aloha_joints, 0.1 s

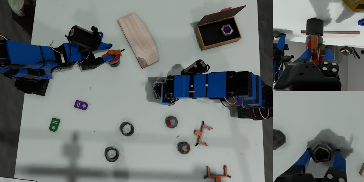R joints 2 41 -11 60 -47, -5 -67 23, -1 0 -100, 73 68 -1, 45. L joints -30 -22 78 -27 97, 95 108 70, 34 -81 -48, 91 41 -6, 29. Camera -118 1 722, 16 2 -99, 12 -99 0
[-0.523, -0.392, 1.368, -0.478, 1.686, 0.25, 0.027, 0.716, -0.183, 1.040, -0.817, 0.40]

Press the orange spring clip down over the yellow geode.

[-0.525, -0.374, 1.370, -0.527, 1.690, 0.26, 0.027, 0.716, -0.183, 1.040, -0.817, 0.40]
